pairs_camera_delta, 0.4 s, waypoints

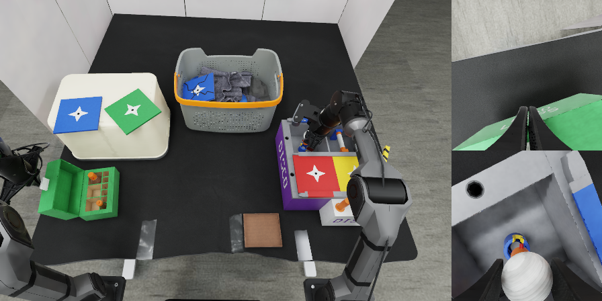R 277 -49 869, -13 31 94, 45 -83 34, 37. L -547 93 749, -16 45 88, 21 -85 48, 0. Camera 857, 2 -50 -87

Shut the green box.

R: position x=+0 y=+0 z=+0 grip=-10 | L: position x=+0 y=+7 z=+4 rotation rx=-1.5 ry=+0.6 rz=-0.8
